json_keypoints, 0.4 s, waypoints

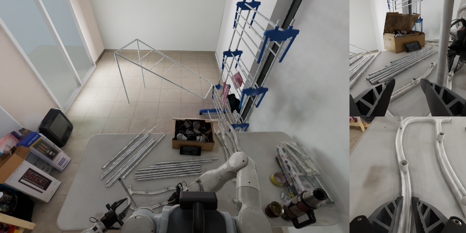R 211 108 12, -10 70 -71, 99 15 0, 15. L 177 367 102, 75 -64 -16, -65 -76 -5, 39. Camera -107 80 1196, 68 1 -74, 3 -100 1
{"right": {"points": [223.1, 24.2, 97.7, 193.6, 105.1, 12.4, 228.0, 110.4, 12.5]}, "left": {"points": [87.0, 443.5, 121.7, 158.3, 344.8, 100.7, 196.6, 389.4, 103.5]}}

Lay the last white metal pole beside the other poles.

{"right": {"points": [223.1, 24.2, 97.8, 200.9, 106.2, 12.4, 220.7, 109.2, 12.5]}, "left": {"points": [11.6, 390.6, 139.9, 103.6, 307.9, 140.3, 131.7, 361.1, 140.3]}}
